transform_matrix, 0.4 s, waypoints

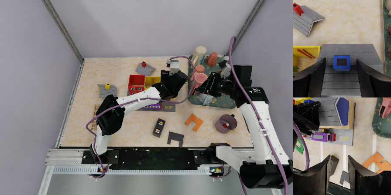R 284 -227 248, 66 40 -63, 0 -84 -54, 28. L 405 -82 182, 93 -5 -37, -5 -100 0, 50. Camera -110 21 863, 50 3 -87, 0 -100 -3
right matrix: 0.752 -0.004 0.659 0.284 -0.359 -0.841 0.405 -0.227 0.553 -0.541 -0.634 0.248; gripper: 0.028
left matrix: 0.370 -0.051 0.928 0.405 -0.020 -0.999 -0.046 -0.082 0.929 -0.001 -0.371 0.182; gripper: 0.050

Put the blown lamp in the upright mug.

right matrix: 0.752 -0.004 0.660 0.284 -0.360 -0.841 0.404 -0.227 0.553 -0.541 -0.634 0.248
left matrix: 0.369 -0.049 0.928 0.406 -0.018 -0.999 -0.046 -0.083 0.929 0.000 -0.370 0.182; gripper: 0.010
